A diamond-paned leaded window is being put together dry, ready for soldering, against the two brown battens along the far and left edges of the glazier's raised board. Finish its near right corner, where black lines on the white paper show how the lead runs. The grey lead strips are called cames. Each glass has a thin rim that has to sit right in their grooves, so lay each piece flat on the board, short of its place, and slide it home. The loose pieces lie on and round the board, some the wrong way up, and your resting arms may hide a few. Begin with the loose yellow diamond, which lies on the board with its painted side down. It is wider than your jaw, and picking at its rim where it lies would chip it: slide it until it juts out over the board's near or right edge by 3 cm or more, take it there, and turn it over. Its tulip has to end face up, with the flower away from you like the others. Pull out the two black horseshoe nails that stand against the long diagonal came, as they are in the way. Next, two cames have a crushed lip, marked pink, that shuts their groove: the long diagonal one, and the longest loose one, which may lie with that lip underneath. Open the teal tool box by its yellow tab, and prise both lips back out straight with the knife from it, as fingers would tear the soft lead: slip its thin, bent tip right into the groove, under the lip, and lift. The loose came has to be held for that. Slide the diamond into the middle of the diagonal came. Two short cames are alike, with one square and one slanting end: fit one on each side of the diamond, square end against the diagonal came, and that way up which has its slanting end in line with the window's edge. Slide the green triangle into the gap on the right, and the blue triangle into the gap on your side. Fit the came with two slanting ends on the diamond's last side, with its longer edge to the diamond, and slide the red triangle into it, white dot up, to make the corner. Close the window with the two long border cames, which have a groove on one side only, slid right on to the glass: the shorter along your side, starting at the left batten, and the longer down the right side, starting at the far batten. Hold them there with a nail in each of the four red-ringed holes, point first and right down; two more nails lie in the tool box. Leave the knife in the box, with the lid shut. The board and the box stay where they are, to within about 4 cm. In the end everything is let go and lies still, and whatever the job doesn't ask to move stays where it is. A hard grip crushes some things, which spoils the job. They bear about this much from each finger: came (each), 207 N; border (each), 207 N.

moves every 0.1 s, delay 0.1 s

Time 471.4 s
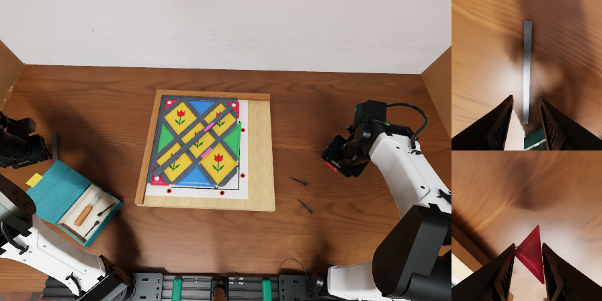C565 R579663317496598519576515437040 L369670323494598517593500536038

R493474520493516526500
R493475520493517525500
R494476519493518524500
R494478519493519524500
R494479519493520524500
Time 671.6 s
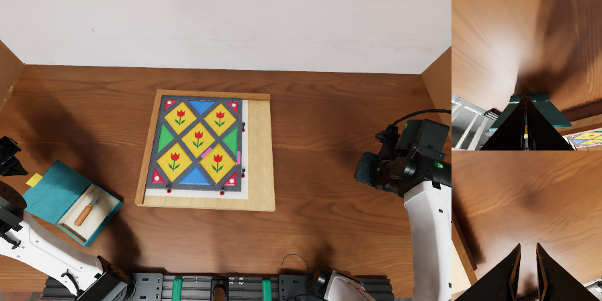C565 R591645303515591540593501462022 L369660308511599494559498581000

L515496489500501500500
L525489483501502501500
L532481479502504503500
L532477480504505505500
L533481478504506505500
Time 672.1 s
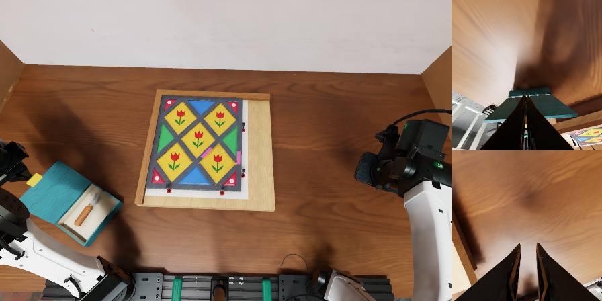C565 R591645303515591540593501462022 L377656304508600497562497579000

L535487476502506504500
L537493474501507503500
L537498474501508504500
L536503474501508504500
L536507473501509504500
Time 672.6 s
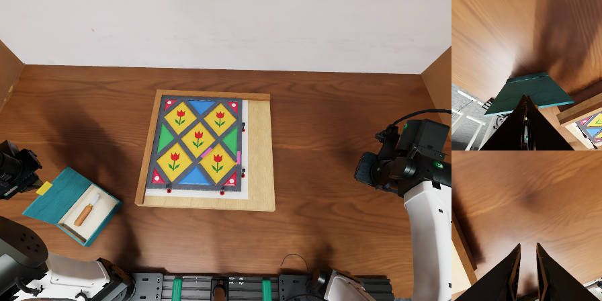C565 R591645303515591540593501462022 L391651296501600504569496572000

L535513473501509504500
L535516473500510505500
L533521474499511505500
L530524474499512506500
L526530476500512507500
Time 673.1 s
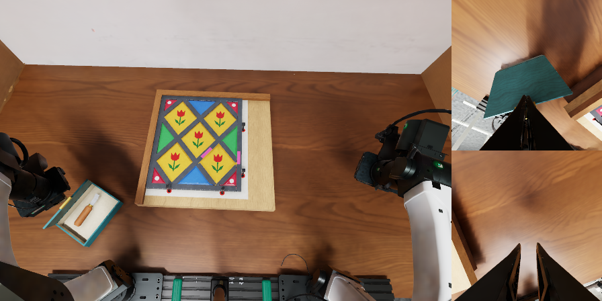C565 R591645303515591540593501462022 L404655289496599509578498562000

L524534476499512507500
L519536478498510507500
L514535481497508506500
L509530484497506505500
L506527485497504505500
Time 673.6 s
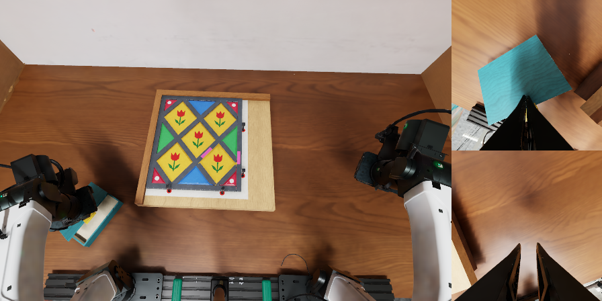C565 R591645303515591540593501462022 L413666284489598515587502549000

L503524487497503505500
L502521488497502504500
L501519488497501503500
L501517489497501503500
L501516489497501503500
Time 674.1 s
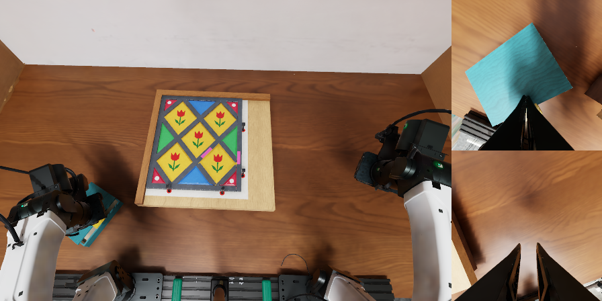C565 R591645303515591540593501462022 L415672283486597517589505545000

L501516489497501503500
L500516489497500503500
L500515490497500503500
L500512490497500502500
L500509490497499501500
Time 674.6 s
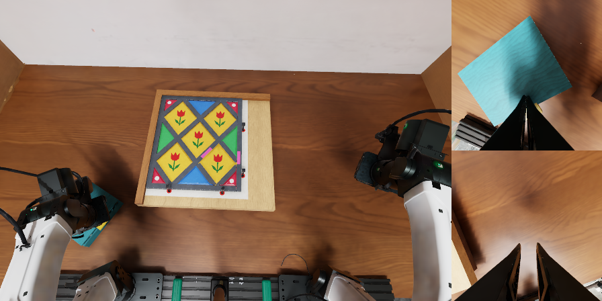C565 R591645303515591540593501462022 L415676283484597518590507543000

L500508490497499501500
L499508490497499501500
L499508490497499501500
L499506492497499501500
L499503495
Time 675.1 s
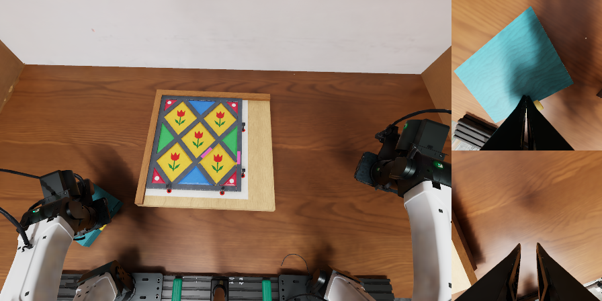C565 R591645303515591540593501462022 L416677281483597516590508543000

L499502498
L500501498
hold
hold
L500501500
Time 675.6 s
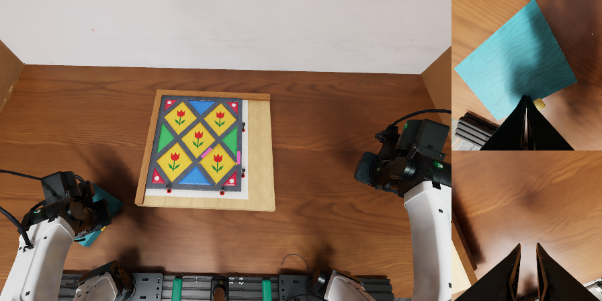C565 R591645303515591540593501462022 L415678280483597515590509543000

L500502500
L500502500
L500502500
L500502500
L501502500
L501502500
L500502500
L500502500
L500502500
L500492500506500502500
L500482501512500505500
L500472502517500507500
L500469502517500507500
L501476501513500505500
L501483501509500503500
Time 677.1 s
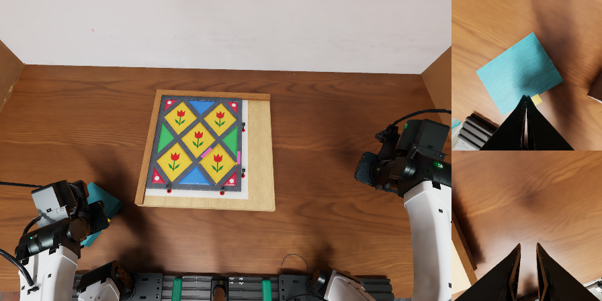C565 R591645303515591540593501462022 L415669281474590534589509545000

L501480513504502499500
L500474526502504497500
L498461544501505495500
L498451555503506494500
L499449559503507492500
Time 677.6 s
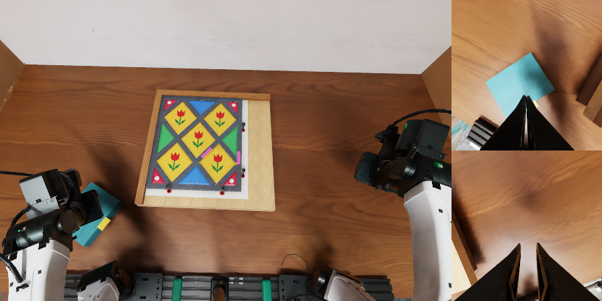C565 R591645303515591540593501462022 L413660289474589537590508543000

L501450559502507491500
L503463542503505494500
L504478524504503496500
L506489509503502497500
L505490507503501497500
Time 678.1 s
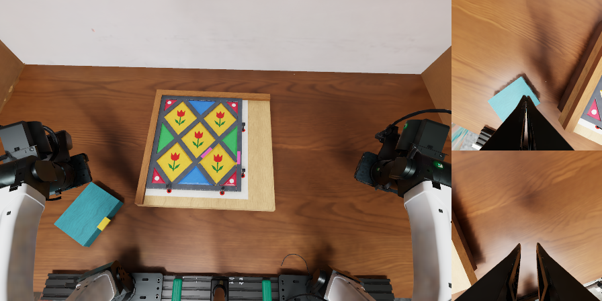C565 R591645303515591540593501462022 L412648304482591537592503538000

L504490507503501497500
L504490507503501498500
L503492506502501498500
L502496504
L501498502
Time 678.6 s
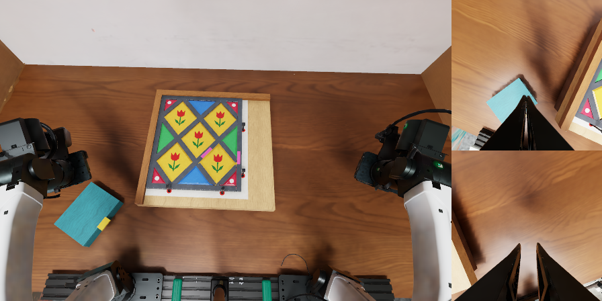C565 R591645303515591540593501462022 L413646306484591539593500538000

hold
hold
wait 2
L499500500500500501530
L499500500500500501530
L499500500500500501516
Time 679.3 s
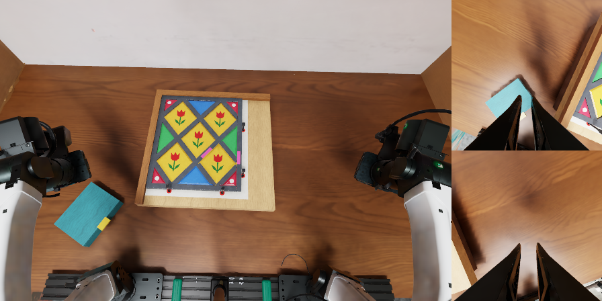C565 R591645303515591540593501462022 L413646306485591539593499537022

hold
hold
hold
hold
hold
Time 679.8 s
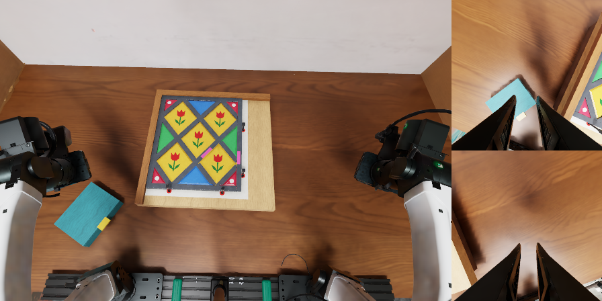C565 R591645303515591540593501462022 L413646306485591539593499537030

hold
hold
hold
hold
hold
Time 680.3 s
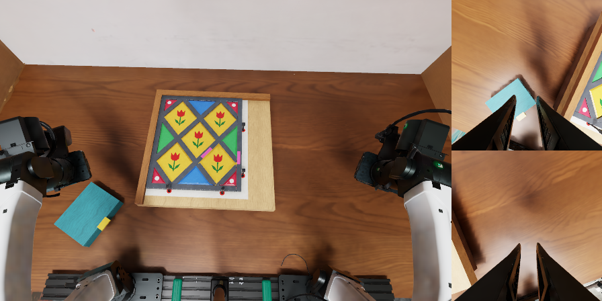C565 R591645303515591540593501462022 L413646306485591539593499537030

hold
hold
hold
hold
hold
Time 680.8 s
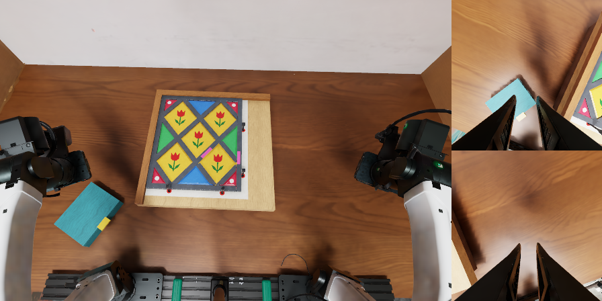C565 R591645303515591540593501462022 L413646306485591540593499537030

done
